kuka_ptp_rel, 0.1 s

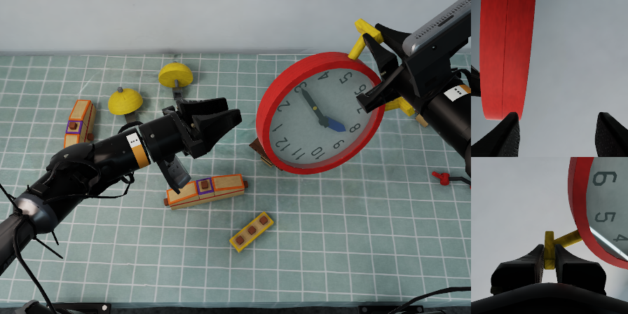R joints 6 65 -66 43 25 -67, 360 -188 411, 88 41 -23, -47 79 -39, 12. L joints -24 78 -46 64 -45 90, 301 15 312, 45 -89 -6, 72 41 -56, 45. Camera -7 -3 852, 40 0 -92, 1 -100 0

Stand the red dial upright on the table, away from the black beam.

R: PTP_REL {A1 0.08, A2 -0.04, A3 0.00, A4 0.01, A5 -0.16, A6 0.03}
R: GRIP(0.0)
L: PTP_REL {A1 -0.60, A2 0.84, A3 -0.79, A4 1.41, A5 -1.11, A6 1.46}
